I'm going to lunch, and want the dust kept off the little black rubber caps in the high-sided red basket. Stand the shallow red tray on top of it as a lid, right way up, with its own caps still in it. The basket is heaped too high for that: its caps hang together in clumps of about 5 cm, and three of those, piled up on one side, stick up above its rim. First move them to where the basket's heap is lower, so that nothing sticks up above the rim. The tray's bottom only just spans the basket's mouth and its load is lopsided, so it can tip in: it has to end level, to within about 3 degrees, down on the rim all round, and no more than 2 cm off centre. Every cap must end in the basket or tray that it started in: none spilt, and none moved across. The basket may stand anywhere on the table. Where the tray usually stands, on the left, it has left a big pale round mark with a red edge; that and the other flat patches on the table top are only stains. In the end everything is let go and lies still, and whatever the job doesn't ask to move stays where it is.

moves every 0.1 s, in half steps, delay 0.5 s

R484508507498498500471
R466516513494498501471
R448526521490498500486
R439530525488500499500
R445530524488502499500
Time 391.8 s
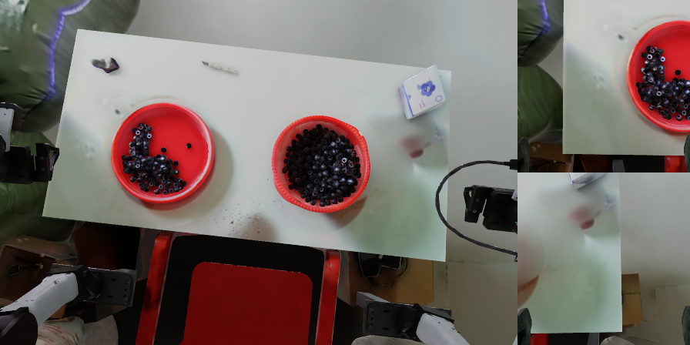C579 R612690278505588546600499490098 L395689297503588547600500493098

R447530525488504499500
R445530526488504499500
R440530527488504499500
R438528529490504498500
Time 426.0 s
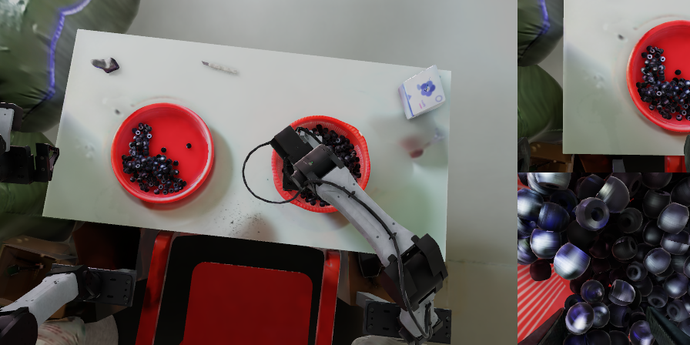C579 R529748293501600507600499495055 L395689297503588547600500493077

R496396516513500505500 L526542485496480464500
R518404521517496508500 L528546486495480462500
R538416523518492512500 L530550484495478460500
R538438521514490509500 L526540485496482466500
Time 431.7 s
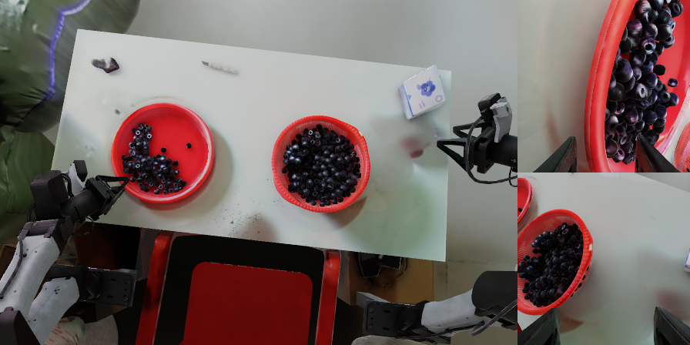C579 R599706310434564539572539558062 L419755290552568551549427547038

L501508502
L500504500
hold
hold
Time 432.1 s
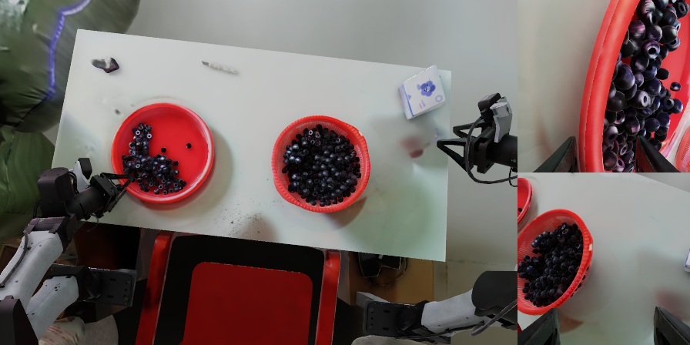C579 R599706310434564539572539558062 L421757292552569551549427548038

hold
L498504500500500500462
L499506498500500500462
L499506498502500500486
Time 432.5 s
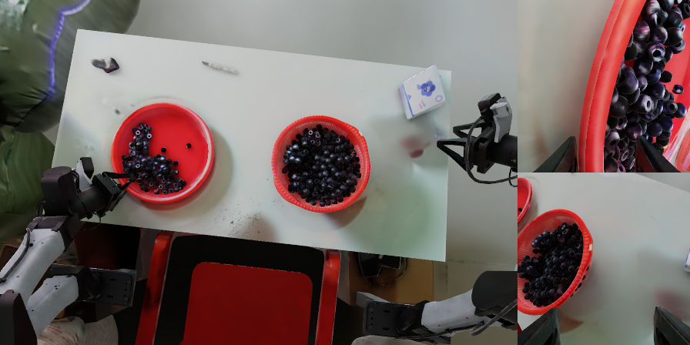C579 R599706310434564539572539558062 L421758292552569550549428549038

L497508497500500500487
L497506497500500500487
L497506497
L497492497503502497490
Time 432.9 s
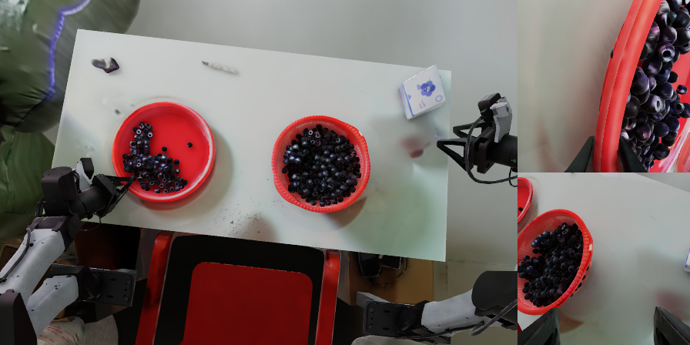C579 R599706310434564539572539558062 L421758292552569550549428549014

L499478498506502493490
L504448499513502487490
L512420503521502480490
L531390509523504479490
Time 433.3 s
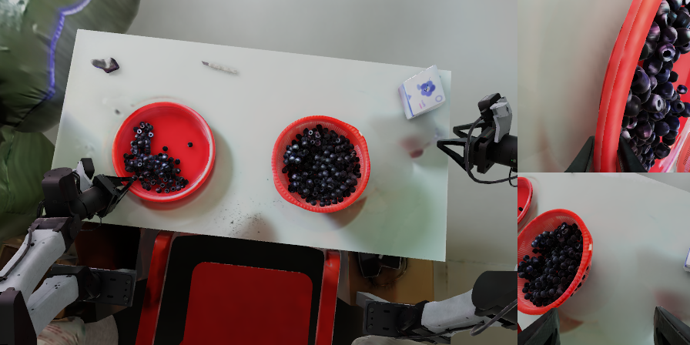C579 R599706310434564539572539558062 L421759292552569551549427549014

L549374511520506478490
L562366516514506483490
L568356526515504487490
L567352532519500490490
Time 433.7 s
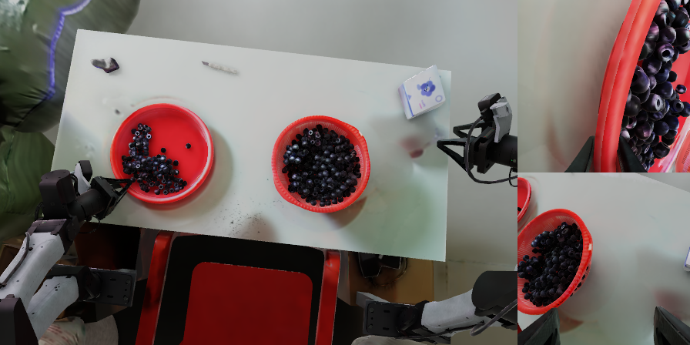C579 R599706310434564539572539558062 L420756291552567553547426548013

L563354531516496491490
L551370528514494491490
L541382528514492491490
L523408526514492493490
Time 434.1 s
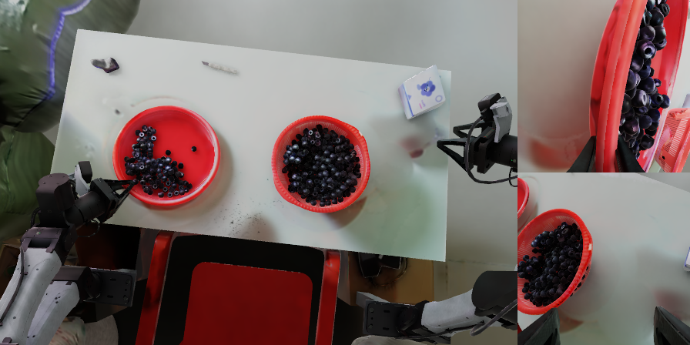C579 R599706310434564539572539558062 L429743289557563552544423546012

L512428521514494493490
L504442519514496493490
L506444518514500493490
L509444516514502493490
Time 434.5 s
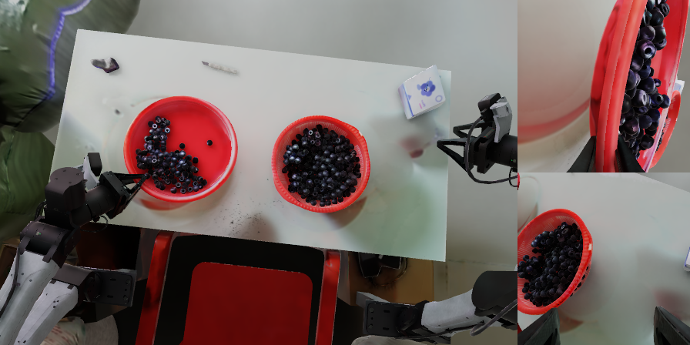C579 R599706310434564539572539558062 L438729290558562553544422544012

L509444514514502493490
L507450512514502493490
L506466508510502494490
L503480503505502497490
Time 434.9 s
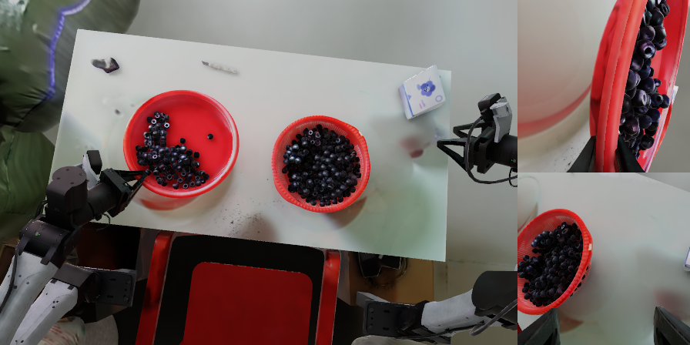C579 R599706310434564539572539558062 L438727291556562554542422546012

L504486501
L504490499
L502496499
hold
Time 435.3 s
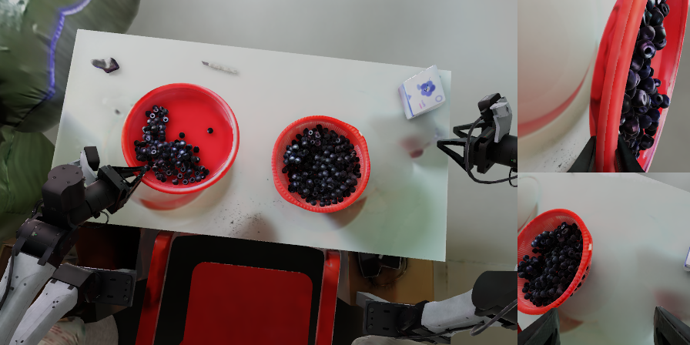C579 R599706310434564539572539558062 L439722293557559557541419542012

hold
hold
hold
hold
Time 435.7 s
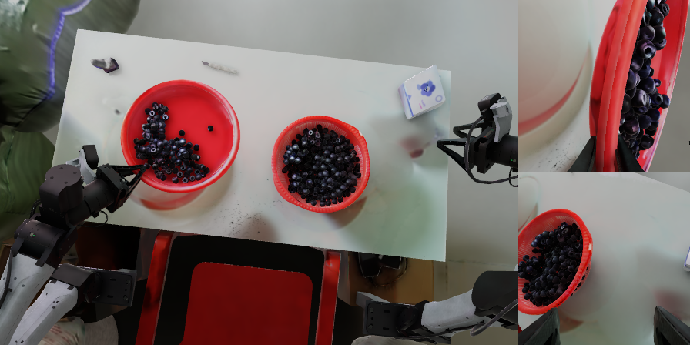C579 R599706310434564539572539558062 L439721293558558557540418541012

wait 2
L516500500500504500490
L531498499502510499490
L559496501502518499490
L575498505500522498490
L561502504498516500490
L561504504498514500490
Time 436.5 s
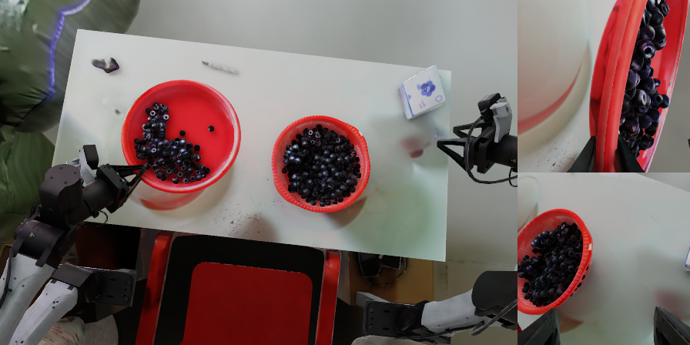C579 R599706310434564539572539558062 L440720293559557557540418541012

L569502504498516500490
L581502506500518498490
L581504506500518500490
L581508504500518500490
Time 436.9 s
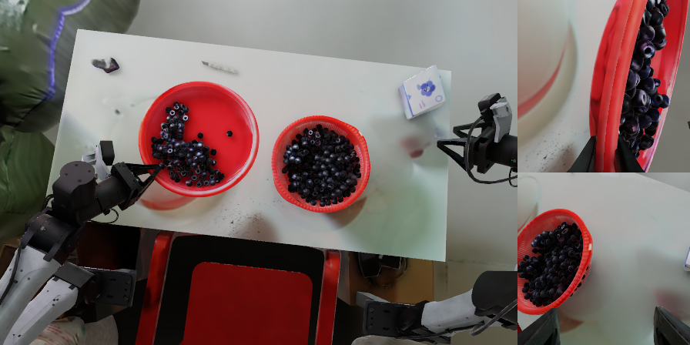C579 R599706310434564539572539558062 L451719293566555550544417534012

L583508505500520500490
L583508505500520500490
L585508503500520500490
L586508501500522498490
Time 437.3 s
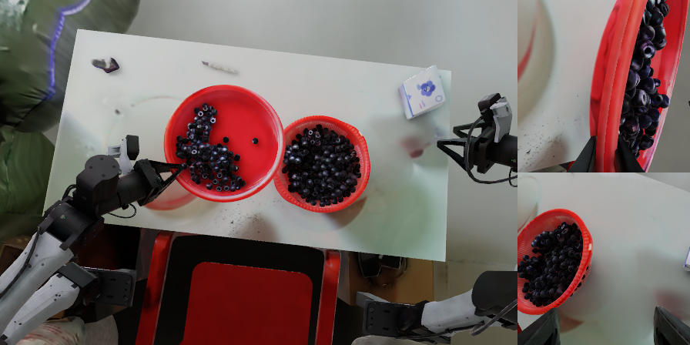C579 R599706310434564539572539558062 L463718293573554542546416527012

L588514500500522498490
L588518500500524498490
L585524497502524500490
L577530495502516500490
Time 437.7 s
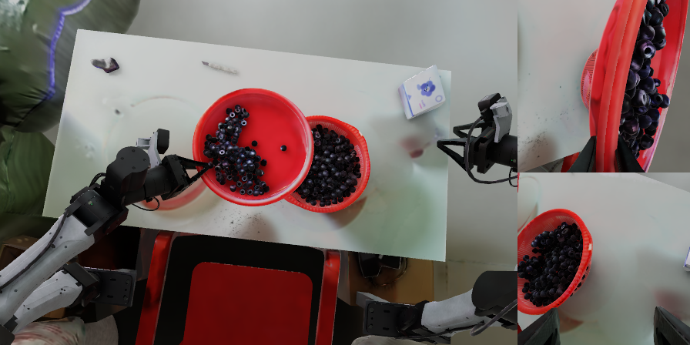C579 R599706310434564539572539558062 L478718295578553534548415522012

L567532495502510500490
L556532497
L545532502
L529526507
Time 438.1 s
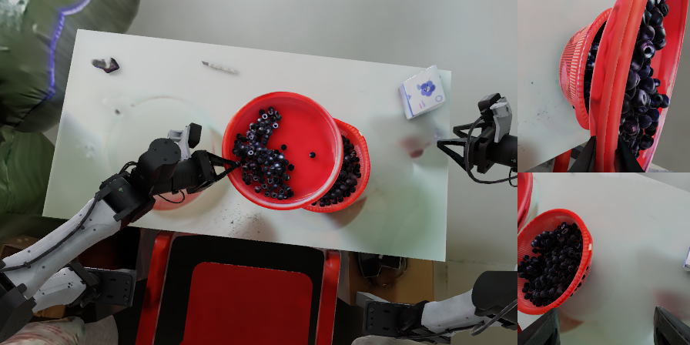C579 R599706310434564539572539558062 L492719296582552525549414516012

L523524507499494504490
L521522509499494504490
L521522509501494504490
L519524508501494502490
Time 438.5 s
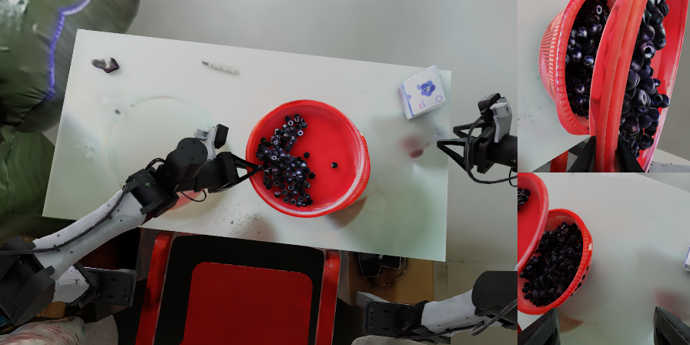C579 R599706310434564539572539558062 L503723294584550519549414512012

L517524508501494502490
L515526508499494504490
L515526506499494504490
L511520507499494504490
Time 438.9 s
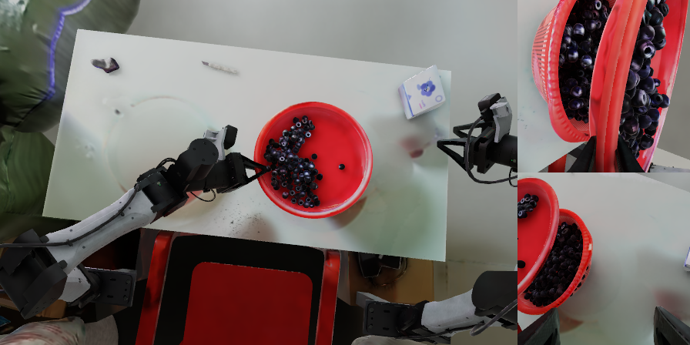C579 R599706310434564539572539558062 L506724295584551519549414512012

L507516506499494504490
L503512507501494502490
L503514507501494504490
L501516504499496504490
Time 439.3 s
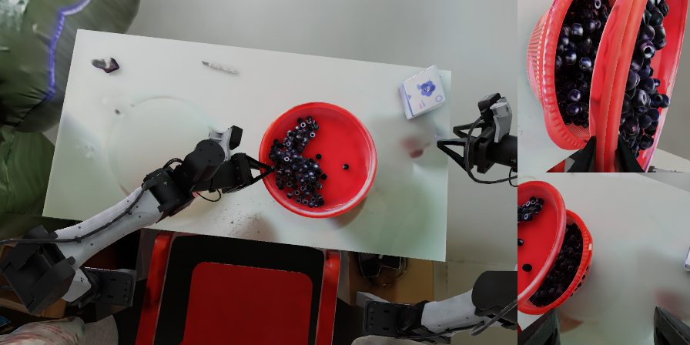C579 R599706310434564539572539558062 L509726295584551520549414512012

L501516504
L501516502
L501510502
L500504502
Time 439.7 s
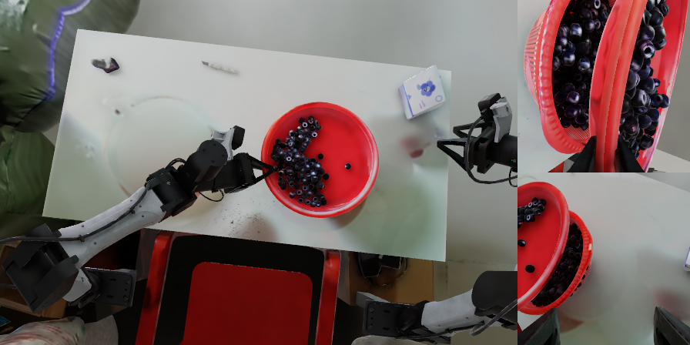C579 R599706310434564539572539558062 L509726295584551520549414512012

hold
hold
hold
hold
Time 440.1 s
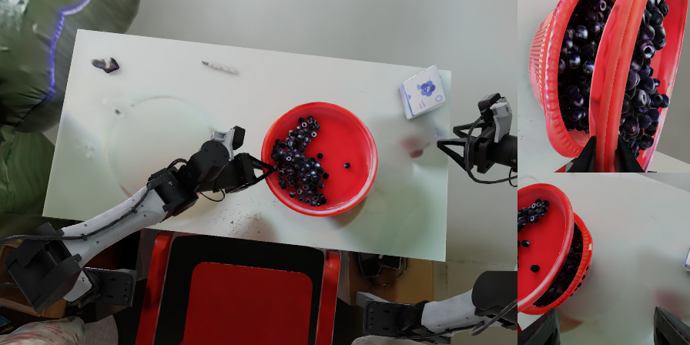C579 R599706310434564539572539558061 L509728295583552521550415513012

L502510499
L505520497
L503530495500500500490
L498540491
L494546488
L489548487494500507490
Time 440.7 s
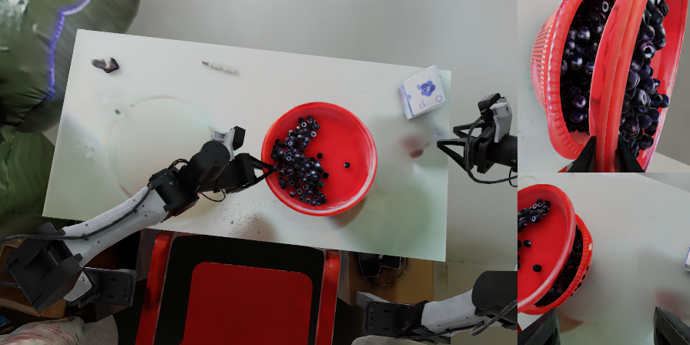C579 R599706310434564539572539558061 L510728296583552521550414513012

L487550487494500509490
L487550487494500507490
L487550487494500507490
L487550487494500509490
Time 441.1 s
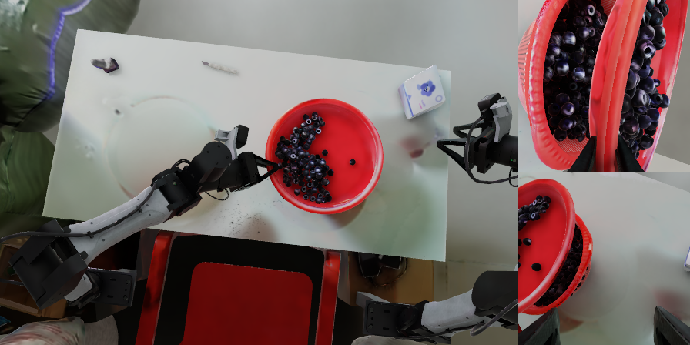C579 R599706310434564539572539558061 L512728297585548523546412510012

L485546486494500509490
L487538487494500507490
L486534489494500507490
L486532489494500507490
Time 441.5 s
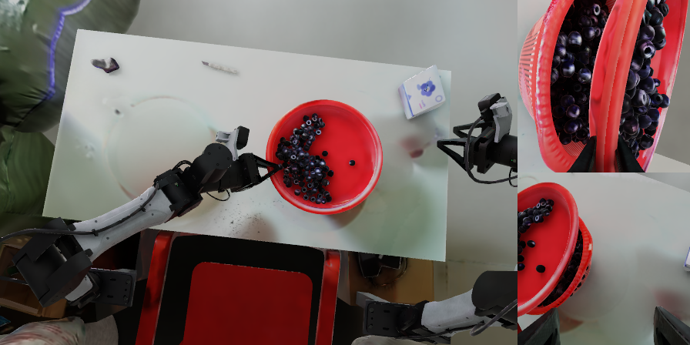C579 R599706310434564539572539558061 L512730297585547523546412510012

L486534489494500507490
L488528489497500505490
L494518492
L499506498
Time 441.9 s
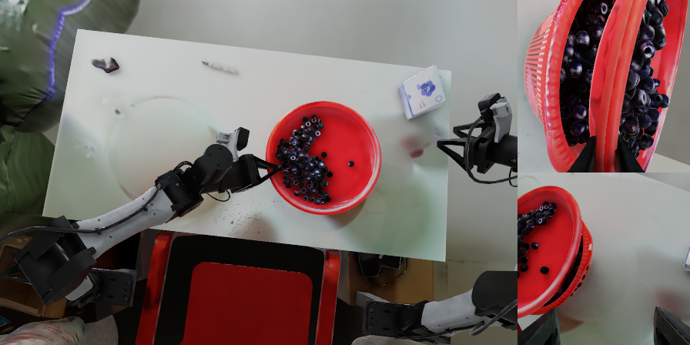C579 R599706310434564539572539558061 L512732296585548523547412511012

hold
hold
hold
L500498500500500500529
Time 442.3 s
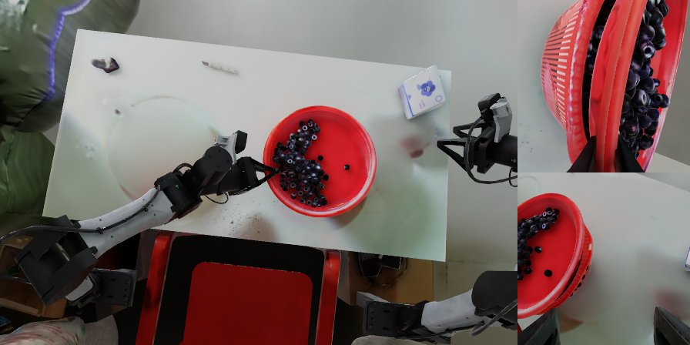C579 R599706310434564539572539558061 L510736295583551522549414513012

L502496500500500502529
L499494498500500502520
L497492497
L479486495
L461482491
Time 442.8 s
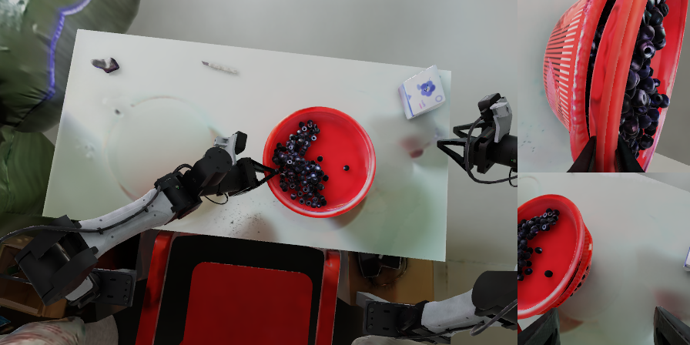C579 R599706310434564539572539558061 L511735295584550522548413512019

L438470486
L419472479
L427480485
L430466484
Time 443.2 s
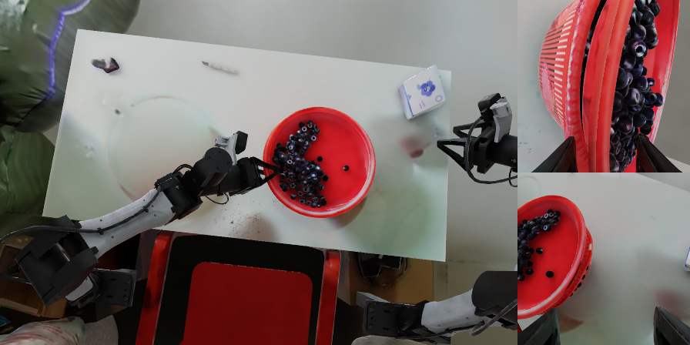C579 R599706310434564539572539558061 L511735295584550522549413512039

L427456479497504505500
L425444478
L431436480
L455466483
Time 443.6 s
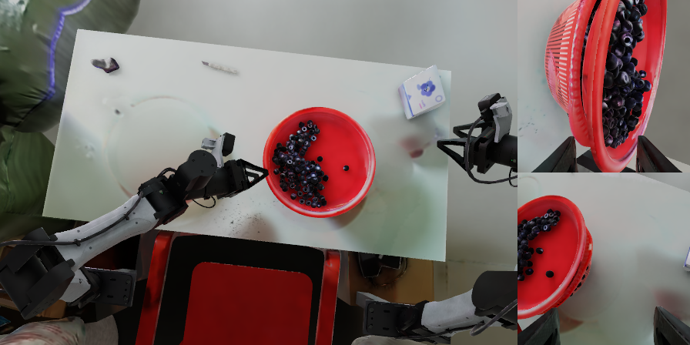C579 R599706310434564539572539558061 L502728293584548524547413512039

L476490490
L487508493497504503500
L489514495495502505500
L488514497495502505500
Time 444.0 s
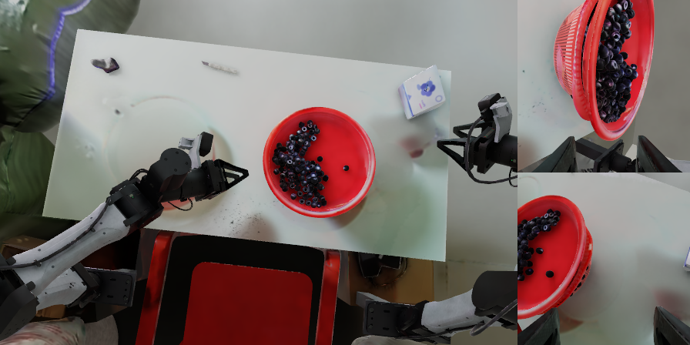C579 R599706310434564539572539558061 L491718290584550523548413513039

L490510498
L494506499
L497504497
L499504498
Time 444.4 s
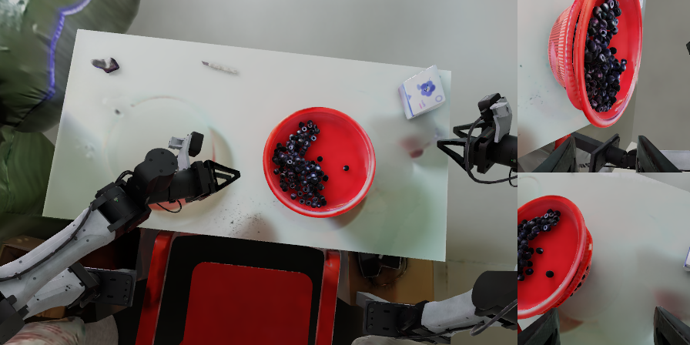C579 R599706310434564539572539558061 L489716289584549522548413512039

hold
hold
hold
hold
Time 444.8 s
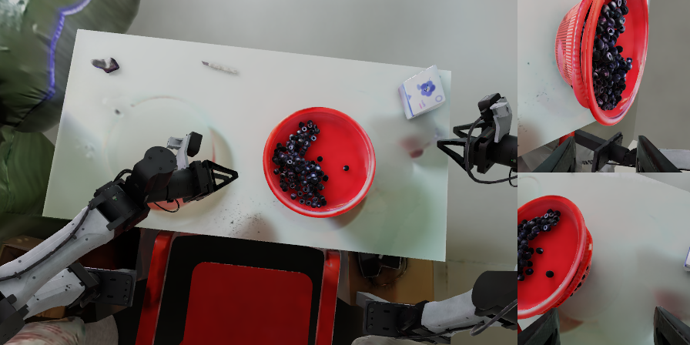C579 R599706310434564539572539558061 L488716289584550521549414512039

hold
hold
hold
hold
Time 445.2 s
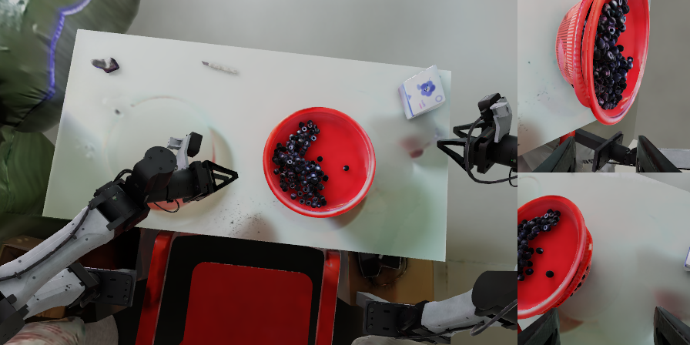C579 R599706310434564539572539558061 L488717289584550521549414512039

hold
hold
hold
hold
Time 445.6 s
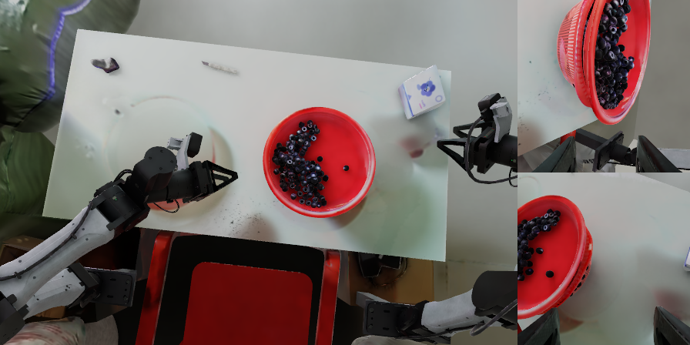C579 R599706310434564539572539558061 L488717289584551521549414512039

done
